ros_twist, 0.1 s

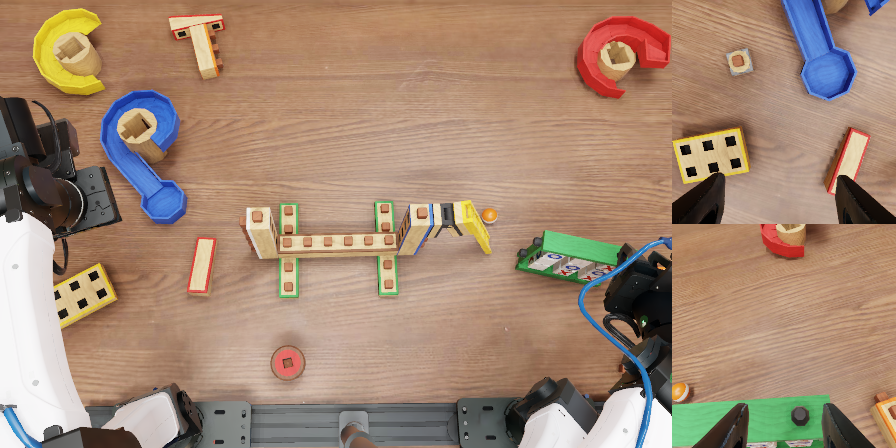R 209 -373 193, 80 -18 -57, -28 -96 -8, 36. L 273 345 220, 30 8 -95, 30 -95 1, 53. Camera 26 42 910, 31 -2 -95, -1 -100 2

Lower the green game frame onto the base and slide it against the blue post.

right_twist: {linear: {x: 0.010, y: 0.019, z: -0.003}, angular: {x: 0.51, y: 0.27, z: -0.42}}
right_gripper: {position: 0.036}
left_twist: {linear: {x: 0.000, y: 0.000, z: 0.000}, angular: {x: 0.00, y: 0.00, z: 0.00}}
left_gripper: {position: 0.054}
